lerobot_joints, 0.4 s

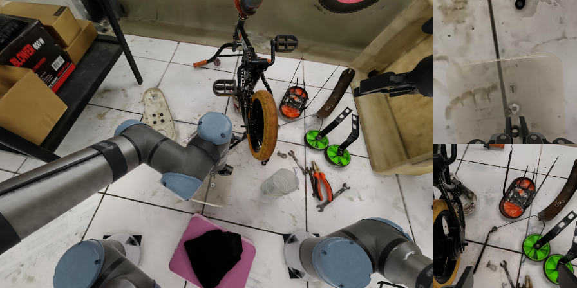R joints -72 -53 -111 -78 83 15, 373 -386 423, 48 2 -87, 1 -100 -2, 87. L joints -122 -87 -125 -58 90 -13, 273 -1 111, 0 0 -100, -34 -94 0, 11. Camera 67 7 743, 45 -3 -89, -1 -100 3
{"right_j1.pos": -72.1, "right_j2.pos": -53.3, "right_j3.pos": -110.8, "right_j4.pos": -77.7, "right_j5.pos": 82.6, "right_j6.pos": 15.1, "right_grip.pos": 100, "left_j1.pos": -122.4, "left_j2.pos": -86.5, "left_j3.pos": -125.3, "left_j4.pos": -58.4, "left_j5.pos": 90.1, "left_j6.pos": -12.8, "left_grip.pos": 12}

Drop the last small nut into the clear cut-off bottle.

{"right_j1.pos": -72.1, "right_j2.pos": -53.3, "right_j3.pos": -110.8, "right_j4.pos": -77.7, "right_j5.pos": 82.6, "right_j6.pos": 15.1, "right_grip.pos": 100, "left_j1.pos": -130.3, "left_j2.pos": -93.4, "left_j3.pos": -111.7, "left_j4.pos": -65.1, "left_j5.pos": 90.0, "left_j6.pos": -20.7, "left_grip.pos": 0}
